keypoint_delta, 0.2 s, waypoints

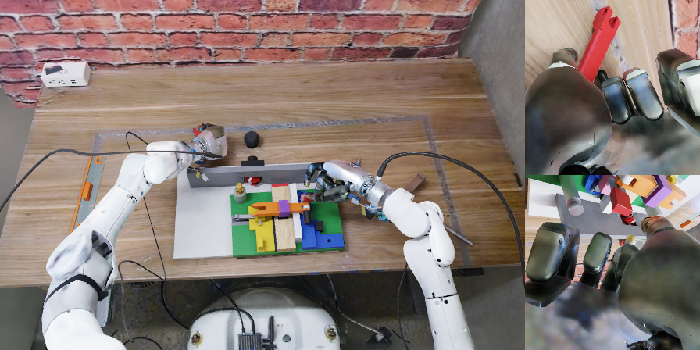R 112 966 492, -86 51 -6, 9 3 -100, 16, tips 43 -147 237, 44 -171 236, 32 -140 150, 53 -143 142, 67 -149 120. L -168 1109 712, -31 79 52, 86 1 51, 39, tips -9 142 239, -8 191 237, 4 149 142, 22 154 132, 41 162 118. Camera 1123, 0 88 48, 100 0 0

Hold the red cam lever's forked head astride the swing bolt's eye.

R500500500499500504500500495t500499500i500501500 L500502501504500502496500498t500500500i500500500r500500500l500500500
